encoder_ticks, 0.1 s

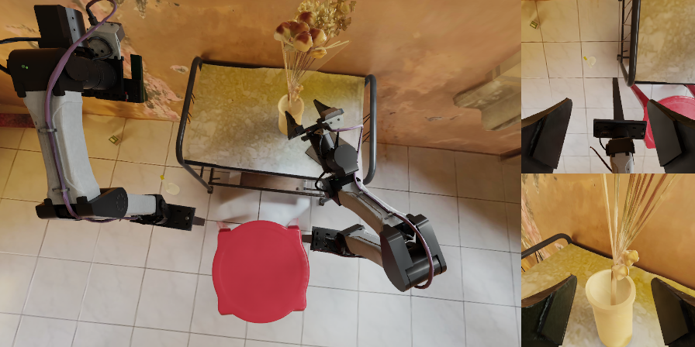R joints 32 78 27 60 -1 0, 351 -91 893, 83 54 16, 54 -84 1, 87. L joints 12 85 111 -87 5 9, 276 359 980, 50 2 -87, 3 -100 -1, 87. Camera -11 -10 1574, 22 1 -97, 15 -99 2
2407,2939,2359,2731,2032,2043,87,2182,3016,3314,1063,2102,2148,87

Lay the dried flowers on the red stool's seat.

2402,2940,2366,2750,2045,2049,87,2182,3016,3314,1063,2102,2148,87
